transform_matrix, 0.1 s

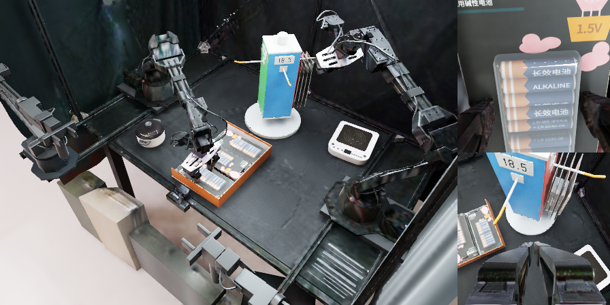R 131 -190 354, 23 55 -81, 92 -40 -1, 0. L -223 -3 44, 1 2 -100, 100 3 1, 55. Camera -758 -557 963, 53 44 -73, 64 -77 0
right matrix: 0.325 0.918 0.228 0.131 0.738 -0.396 0.546 -0.190 0.591 -0.009 -0.807 0.354; gripper: 0.000
left matrix: -0.027 1.000 0.010 -0.223 1.000 0.026 0.016 -0.003 0.015 0.011 -1.000 0.044; gripper: 0.055

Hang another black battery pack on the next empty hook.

right matrix: 0.324 0.918 0.228 0.131 0.738 -0.396 0.546 -0.190 0.592 -0.009 -0.806 0.355
left matrix: -0.027 1.000 0.009 -0.224 1.000 0.027 0.016 -0.003 0.016 0.009 -1.000 0.044; gripper: 0.037
